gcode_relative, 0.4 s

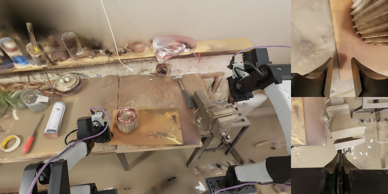R 280 -326 271, 49 -2 -87, -3 -100 0, 3. L 299 251 29, 65 -34 -68, -23 -94 26, 34. Camera -94 65 807, 63 -4 -78, -10 -99 -3

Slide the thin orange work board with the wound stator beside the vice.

T1 G91 G1 X0.0 Y0.0 Z0.0 A0.0 B0.0 C0.0 S3.6
T2 G91 G1 X-14.1 Y-9.3 Z-6.3 A-1.3 B3.3 C-0.9 S34.0
